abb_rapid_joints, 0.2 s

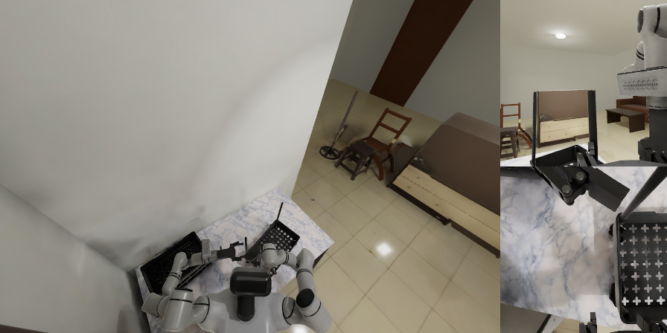R joints 56 110 -112 -120 -117 -127 222, 194 -96 178, 0 1 -100, 75 -67 0, 59. L joints -5 -101 104 79 49 70 -75, 288 27 273, 20 -98 1, -98 -21 -1, 63. Camera -114 7 1340, 70 -1 -71, 1 -100 3
T_ROB_R: MoveAbsJ [55.7,110.0,-112.1,-119.7,-117.1,-127.0,222.4], vmax, fine, tool0;
T_ROB_R: g_MoveTo 59.1;
T_ROB_L: MoveAbsJ [-4.7,-101.1,104.4,78.9,48.8,69.9,-75.3], vmax, fine, tool0;
T_ROB_L: g_MoveTo 63.3;

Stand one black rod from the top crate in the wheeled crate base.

T_ROB_R: MoveAbsJ [58.5,108.7,-111.9,-120.9,-112.4,-127.0,226.4], vmax, fine, tool0;
T_ROB_R: g_MoveTo 64.2;
T_ROB_L: g_MoveTo 64.0;
